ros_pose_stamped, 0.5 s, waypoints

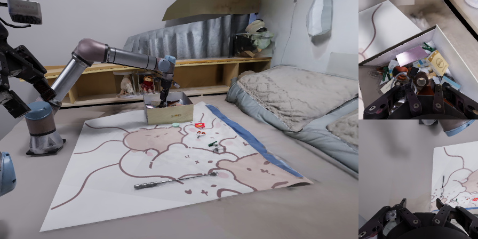R 379 -371 421, 48 0 -88, 1 100 0, 88. L 643 677 117, -17 7 -98, 34 94 0, 56. Camera 570 -731 522, 12 93 -36, 99 -13 0
right_pose: {position: {x: 0.3786, y: -0.3708, z: 0.4206}, orientation: {x: 0.003, y: 0.969, z: 0.002, w: 0.249}}
right_gripper: {position: 0.0876}
left_pose: {position: {x: 0.6426, y: 0.6772, z: 0.1171}, orientation: {x: -0.171, y: -0.981, z: -0.018, w: 0.091}}
left_gripper: {position: 0.0560}

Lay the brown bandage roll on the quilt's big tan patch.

left_pose: {position: {x: 0.6389, y: 0.6797, z: 0.0991}, orientation: {x: -0.171, y: -0.981, z: -0.017, w: 0.093}}
left_gripper: {position: 0.0524}
